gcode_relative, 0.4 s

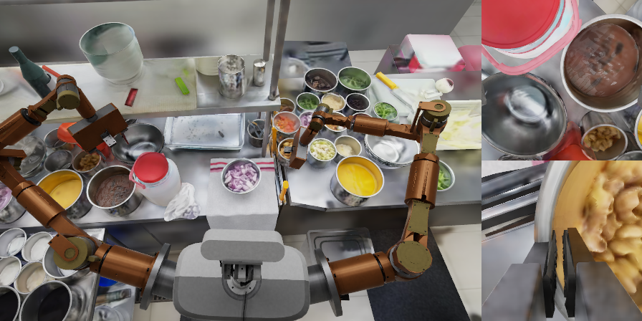R 508 -211 99, 7 16 -99, 98 -20 3, 2. L 389 462 338, -10 -10 -99, -72 70 0, 83. Camera -134 -2 1154, 51 1 -86, 3 -100 0

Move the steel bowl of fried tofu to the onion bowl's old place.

T1 G91 G1 X-20.9 Y2.6 Z0.5 A-0.3 B0.2 C-17.0 S0.0
T2 G91 G1 X0.0 Y0.0 Z0.0 A0.0 B0.0 C0.0 S84.0
